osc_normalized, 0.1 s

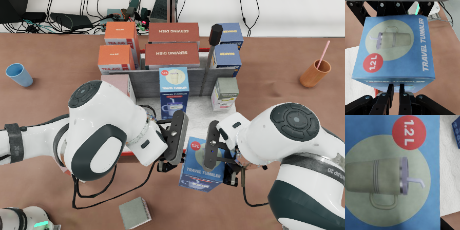R 174 -153 274, 3 11 -99, 98 -20 1, 52. L 190 -25 305, -11 -54 -84, -98 20 0, 14. Camera 23 10 926, 44 -1 -90, 0 -100 2

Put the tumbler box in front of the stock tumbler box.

[0.146, 0.051, 0.001, 0.005, 0.006, 0.044, -0.17, 0.140, 0.045, 0.001, 0.002, 0.000, 0.049, 0.69]
